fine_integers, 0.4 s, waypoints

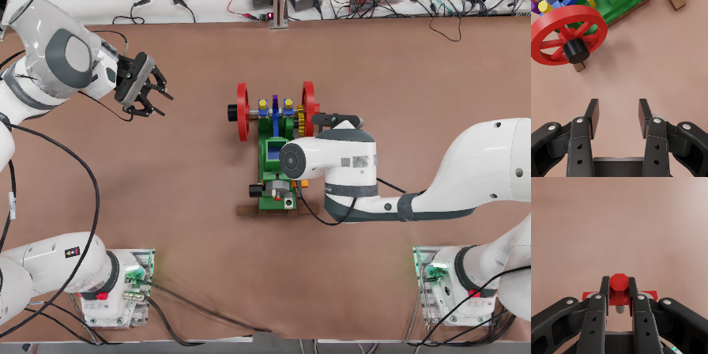R 312 -203 221, 37 -56 -74, -33 -82 47, 20. L 423 320 300, -1 -42 -91, -86 47 -21, 43. Camera -47 30 1042, 33 2 -94, -1 -100 -3
31225,-20294,22090,24849,-2844,6256,2005,42277,32010,30022,14109,-25004,5482,4321

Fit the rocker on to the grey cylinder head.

23387,-8120,28933,26378,-906,13148,81,42275,32014,30035,14106,-25003,5483,4308
